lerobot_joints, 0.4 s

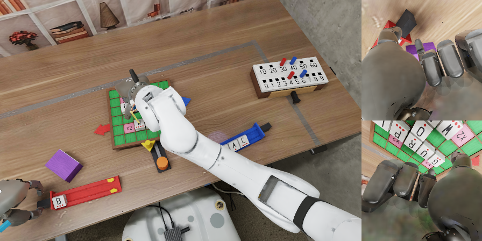R joints -34 -10 -41 -101 -79 -31 60, 579 32 106, 0 1 -100, -99 14 0, 44, tips -66 -137 232, -62 -190 232, -30 -138 133, -6 -138 135, 8 -150 123. L joints 96 66 -18 -109 34 -19 -13, 405 351 57, -1 0 -100, 100 -8 -1, 32, tips -65 144 220, -65 186 222, -35 150 122, -17 156 123, 5 158 114. Camera 173 11 783, 41 -15 -90, -35 -94 0
{"right_j1.pos": -33.8, "right_j2.pos": -9.9, "right_j3.pos": -41.1, "right_j4.pos": -100.7, "right_j5.pos": -79.0, "right_j6.pos": -31.1, "right_j7.pos": 59.9, "right_grip.pos": 46, "right_thumb_x.pos": -66.4, "right_thumb_y.pos": -136.8, "right_thumb_z.pos": 231.8, "right_index_x.pos": -62.2, "right_index_y.pos": -190.1, "right_index_z.pos": 232.2, "right_middle_x.pos": -29.9, "right_middle_y.pos": -138.2, "right_middle_z.pos": 133.4, "right_ring_x.pos": -6.2, "right_ring_y.pos": -138.3, "right_ring_z.pos": 134.7, "right_little_x.pos": 7.8, "right_little_y.pos": -149.8, "right_little_z.pos": 123.4, "left_j1.pos": 95.7, "left_j2.pos": 65.7, "left_j3.pos": -18.0, "left_j4.pos": -109.5, "left_j5.pos": 33.6, "left_j6.pos": -18.7, "left_j7.pos": -13.1, "left_grip.pos": 34, "left_thumb_x.pos": -64.9, "left_thumb_y.pos": 144.4, "left_thumb_z.pos": 220.5, "left_index_x.pos": -65.3, "left_index_y.pos": 186.5, "left_index_z.pos": 221.6, "left_middle_x.pos": -35.1, "left_middle_y.pos": 150.2, "left_middle_z.pos": 122.3, "left_ring_x.pos": -16.6, "left_ring_y.pos": 155.7, "left_ring_z.pos": 122.7, "left_little_x.pos": 4.8, "left_little_y.pos": 158.2, "left_little_z.pos": 113.9}

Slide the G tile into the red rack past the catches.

{"right_j1.pos": -30.6, "right_j2.pos": -9.0, "right_j3.pos": -42.2, "right_j4.pos": -93.9, "right_j5.pos": -75.5, "right_j6.pos": -31.0, "right_j7.pos": 55.5, "right_grip.pos": 48, "right_thumb_x.pos": -66.0, "right_thumb_y.pos": -137.4, "right_thumb_z.pos": 231.7, "right_index_x.pos": -61.9, "right_index_y.pos": -189.4, "right_index_z.pos": 232.2, "right_middle_x.pos": -29.9, "right_middle_y.pos": -138.2, "right_middle_z.pos": 133.4, "right_ring_x.pos": -6.2, "right_ring_y.pos": -138.3, "right_ring_z.pos": 134.7, "right_little_x.pos": 7.8, "right_little_y.pos": -149.8, "right_little_z.pos": 123.4, "left_j1.pos": 95.7, "left_j2.pos": 65.7, "left_j3.pos": -18.0, "left_j4.pos": -109.5, "left_j5.pos": 33.6, "left_j6.pos": -18.7, "left_j7.pos": -13.1, "left_grip.pos": 36, "left_thumb_x.pos": -64.5, "left_thumb_y.pos": 145.0, "left_thumb_z.pos": 220.3, "left_index_x.pos": -65.0, "left_index_y.pos": 185.7, "left_index_z.pos": 221.4, "left_middle_x.pos": -35.1, "left_middle_y.pos": 150.2, "left_middle_z.pos": 122.3, "left_ring_x.pos": -16.6, "left_ring_y.pos": 155.7, "left_ring_z.pos": 122.7, "left_little_x.pos": 4.8, "left_little_y.pos": 158.3, "left_little_z.pos": 113.9}
